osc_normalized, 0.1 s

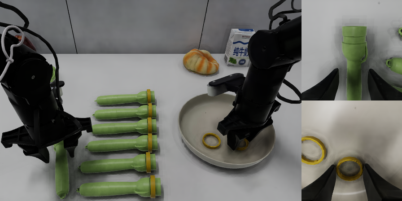R 328 -208 21, -3 -1 -100, 46 -89 0, 38. L 283 164 31, 8 3 -100, 27 -96 -1, 39. Camera 10 -10 429, 73 -1 -68, 0 -100 1

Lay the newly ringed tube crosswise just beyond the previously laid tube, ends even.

[0.000, 0.000, 0.000, 0.000, 0.000, 0.000, 0.52, -0.002, 0.001, -0.019, 0.000, 0.000, 0.000, 0.20]
